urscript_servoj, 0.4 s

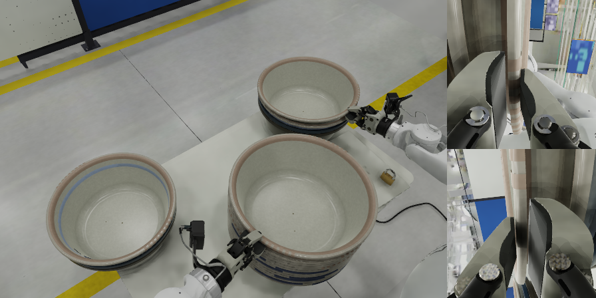R joints -77 -49 82 -82 39 6 8, 602 -392 192, 98 15 -16, -16 -3 -99, 8. L joints 85 -39 -88 -104 -46 11 -67, 381 182 311, 21 -97 -13, 3 -13 99, 8. Camera 145 430 1043, 51 -35 -78, -56 -83 0
servoj([-1.3499, -0.8639, 1.4277, -1.4317, 0.6880, 0.1103, 0.1411]) # right
rq_move(239) # right
servoj([1.4787, -0.6777, -1.5399, -1.8068, -0.8112, 0.1905, -1.1741]) # left
rq_move(238) # left

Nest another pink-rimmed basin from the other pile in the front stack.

servoj([-1.3490, -0.7616, 1.5576, -1.6800, 0.8103, 0.3524, 0.1002]) # right
rq_move(255) # right
servoj([1.5783, -0.6398, -1.6391, -1.7907, -0.8368, 0.1593, -1.1971]) # left
rq_move(215) # left
